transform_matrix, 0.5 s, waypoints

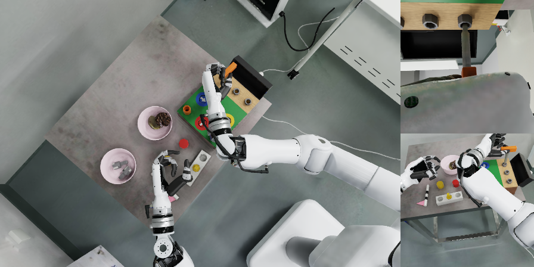R 624 -143 160, 12 -85 -52, 99 12 4, 16, tips -38 130 188, -45 166 207, -50 121 152, -70 125 143, -91 131 136. L 523 138 191, 7 -96 27, 99 4 -12, 24, tips 22 98 201, 22 159 213, 33 118 159, 55 122 155, 77 127 151. Camera 441 145 1001, 12 -11 -99, -69 -73 0
right matrix: -0.027 0.992 0.125 0.624 0.517 0.120 -0.848 -0.143 -0.856 0.042 -0.516 0.160; gripper: 0.016; thumb: -0.038 0.130 0.188; index: -0.045 0.166 0.207; middle: -0.050 0.121 0.152; ring: -0.070 0.125 0.143; little: -0.091 0.131 0.136
left matrix: -0.103 0.992 0.069 0.523 -0.275 0.038 -0.961 0.138 -0.956 -0.118 0.269 0.191; gripper: 0.024; thumb: 0.022 0.098 0.201; index: 0.022 0.159 0.213; middle: 0.033 0.118 0.159; ring: 0.055 0.122 0.155; little: 0.077 0.127 0.151

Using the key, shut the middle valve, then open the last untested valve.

right matrix: -0.030 0.991 0.127 0.624 0.515 0.124 -0.848 -0.142 -0.857 0.040 -0.514 0.146; gripper: 0.000
left matrix: -0.102 0.992 0.068 0.523 -0.277 0.037 -0.960 0.138 -0.955 -0.117 0.271 0.191; gripper: 0.030; thumb: 0.022 0.099 0.201
